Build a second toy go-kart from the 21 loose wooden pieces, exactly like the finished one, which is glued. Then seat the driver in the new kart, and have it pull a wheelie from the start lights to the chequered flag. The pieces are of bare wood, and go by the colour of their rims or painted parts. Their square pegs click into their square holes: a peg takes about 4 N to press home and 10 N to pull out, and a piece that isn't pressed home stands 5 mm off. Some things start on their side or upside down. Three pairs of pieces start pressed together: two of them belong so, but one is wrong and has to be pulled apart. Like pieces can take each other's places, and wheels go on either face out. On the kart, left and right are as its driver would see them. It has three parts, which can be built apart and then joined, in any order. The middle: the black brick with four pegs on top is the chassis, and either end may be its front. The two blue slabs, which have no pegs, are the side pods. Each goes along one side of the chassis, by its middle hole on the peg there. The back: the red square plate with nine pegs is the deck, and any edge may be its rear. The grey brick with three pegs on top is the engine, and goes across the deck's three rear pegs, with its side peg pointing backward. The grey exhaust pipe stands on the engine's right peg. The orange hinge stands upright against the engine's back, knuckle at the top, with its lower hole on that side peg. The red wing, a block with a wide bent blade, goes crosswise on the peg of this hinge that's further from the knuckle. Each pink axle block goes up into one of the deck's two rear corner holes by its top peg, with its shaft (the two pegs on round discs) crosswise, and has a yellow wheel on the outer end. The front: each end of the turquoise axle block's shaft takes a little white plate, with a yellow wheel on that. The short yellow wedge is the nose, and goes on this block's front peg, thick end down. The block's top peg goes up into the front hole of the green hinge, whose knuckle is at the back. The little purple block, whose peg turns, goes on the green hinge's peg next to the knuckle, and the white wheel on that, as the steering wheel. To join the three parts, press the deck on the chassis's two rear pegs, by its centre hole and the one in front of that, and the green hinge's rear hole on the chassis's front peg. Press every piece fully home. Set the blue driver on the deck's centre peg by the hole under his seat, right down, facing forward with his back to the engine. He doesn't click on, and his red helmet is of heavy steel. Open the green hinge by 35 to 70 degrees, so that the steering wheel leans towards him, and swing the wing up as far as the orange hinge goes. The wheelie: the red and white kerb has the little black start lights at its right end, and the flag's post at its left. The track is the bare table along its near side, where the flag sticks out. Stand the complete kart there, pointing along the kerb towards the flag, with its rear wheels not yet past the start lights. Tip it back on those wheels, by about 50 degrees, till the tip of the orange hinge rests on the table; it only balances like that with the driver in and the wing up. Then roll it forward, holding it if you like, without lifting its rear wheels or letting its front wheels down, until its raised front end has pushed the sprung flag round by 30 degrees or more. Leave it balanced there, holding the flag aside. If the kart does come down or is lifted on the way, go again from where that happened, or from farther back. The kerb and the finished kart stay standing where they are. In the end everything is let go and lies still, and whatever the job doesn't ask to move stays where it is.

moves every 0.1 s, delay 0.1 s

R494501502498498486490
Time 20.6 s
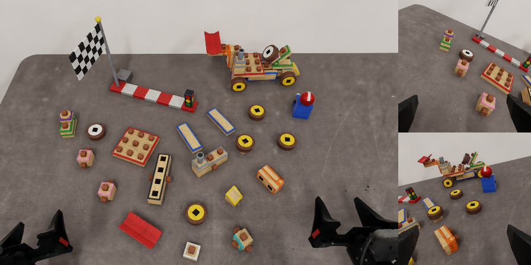C554 R571641310487517598596527508088 L426647303499527596592461512088

R487501504495496473490
R475500509493493459485
R466499514493491452489
R459500518494489449485
R456499519494487450490
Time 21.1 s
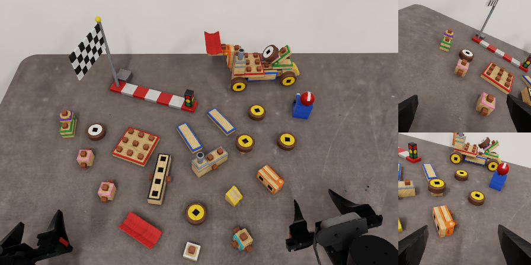C554 R558644313487535593594474523067 L426647303499527596592461512088

R452499520494484452485
R449501520492482453489
R447504520491480455494
R447507519489478456500
R448509518488476457500
